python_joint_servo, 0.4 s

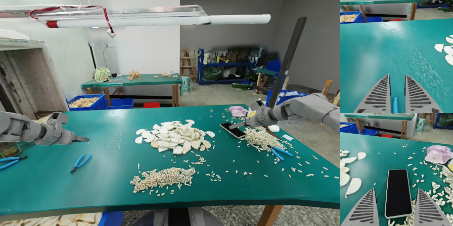R joints -36 -56 -39 -68 48 -43 25, 508 -401 66, 71 24 -66, 32 -95 0, 106. L joints 82 62 -16 -99 -58 64 -8, 361 498 87, 72 -6 -69, -8 -100 0, 39. Base. Camera -241 22 520, 90 1 -43, 0 -100 -3
right.servo_j([-0.629, -0.975, -0.675, -1.187, 0.838, -0.758, 0.430])
right.gripper.move(0.106)
left.servo_j([1.432, 1.079, -0.283, -1.736, -1.004, 1.123, -0.140])
left.gripper.move(0.039)
base.move(0.000, 0.000, 0.000)

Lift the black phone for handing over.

right.servo_j([-0.604, -0.913, -0.713, -1.062, 0.789, -0.691, 0.464])
right.gripper.move(0.108)
left.gripper.move(0.040)
